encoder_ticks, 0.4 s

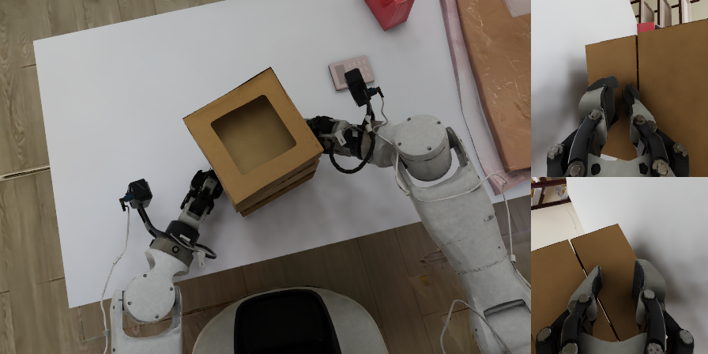R joints -65 -67 71 -87 4 32 49, 500 -83 82, 44 72 -53, -33 -42 -85, 36. L joints 100 -91 -84 -106 22 3 -29, 433 94 88, 82 -50 -28, 9 -36 93, 6. Camera 245 22 881, 21 -3 -98, -16 -99 0
1308,1286,2861,1061,2090,2408,2607,36,3188,1011,1087,847,2303,2080,1714,6

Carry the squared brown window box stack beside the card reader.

1302,1305,2903,1076,2110,2404,2610,37,3082,983,1123,934,2319,2082,1677,5
